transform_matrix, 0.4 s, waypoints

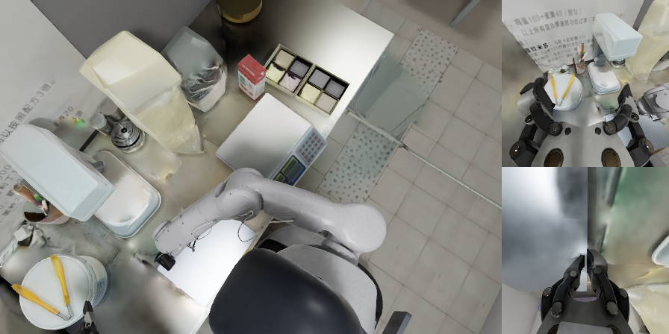R 413 64 30, 6 0 -100, 100 -4 6, 3. L 460 343 431, 93 -26 -26, -27 -96 0, 121. Camera 201 -83 1214, 13 -18 -98, -82 -57 0
right matrix: 0.037 0.997 0.063 0.413 0.999 -0.037 -0.004 0.064 -0.001 0.063 -0.998 0.030; gripper: 0.003
left matrix: 0.254 -0.271 0.928 0.460 -0.073 -0.962 -0.262 0.343 0.964 -0.001 -0.265 0.431; gripper: 0.121

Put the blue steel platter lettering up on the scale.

right matrix: -0.062 0.872 0.486 0.420 0.998 0.053 0.033 0.061 0.003 0.487 -0.873 0.126; gripper: 0.000
left matrix: 0.253 -0.272 0.928 0.460 -0.071 -0.962 -0.262 0.343 0.965 0.000 -0.263 0.431
